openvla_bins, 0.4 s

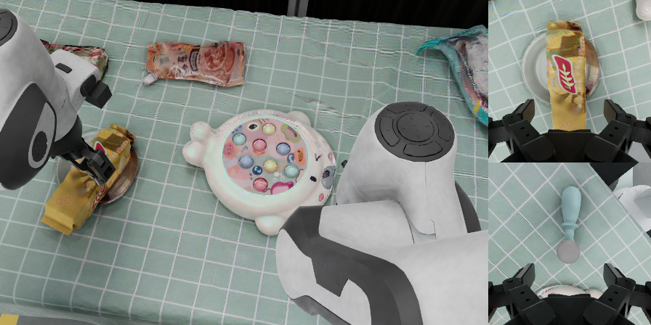R 154 107 762, 1 42 91, -78 57 -25, 85. L -255 4 811, 0 41 91, 87 45 -21, 85. Camera 840, 0 -41 -91

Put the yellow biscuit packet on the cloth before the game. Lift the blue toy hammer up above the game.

128 128 128 128 129 128 254 128 128 128 128 128 128 255
